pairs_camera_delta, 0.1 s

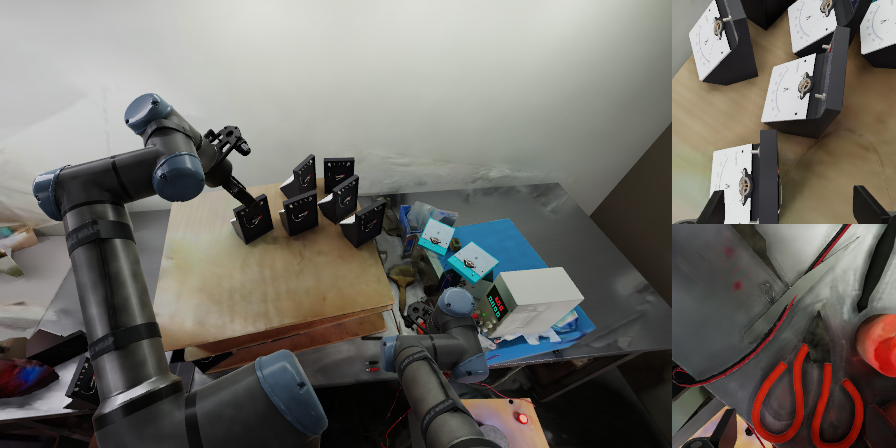R 279 389 947, -1 68 74, 65 -56 52, 87. L -227 -68 796, 30 39 87, 66 57 -49, 88. Camera 1002, 0 -67 -74

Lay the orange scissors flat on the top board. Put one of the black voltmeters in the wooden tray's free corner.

R: position x=-3 y=+10 z=+31 rotation rx=+0.0 ry=+0.0 rz=-0.1 | L: position x=-5 y=+17 z=+42 rotation rx=-0.5 ry=+0.3 rz=+0.4
